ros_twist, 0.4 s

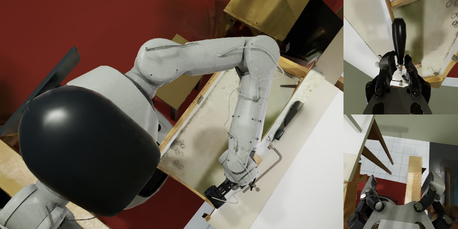R 461 -247 302, 82 12 -57, 16 -99 2, 120. L 387 170 260, 18 -5 -98, -95 23 -19, 21. Camera 220 23 1371, -13 17 -98, 79 61 0

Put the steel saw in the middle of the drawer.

right_twist: {linear: {x: 0.000, y: 0.000, z: 0.000}, angular: {x: 0.00, y: 0.00, z: 0.00}}
right_gripper: {position: 0.120}
left_twist: {linear: {x: -0.184, y: 0.207, z: -0.009}, angular: {x: 0.04, y: -0.12, z: -0.25}}
left_gripper: {position: 0.000}
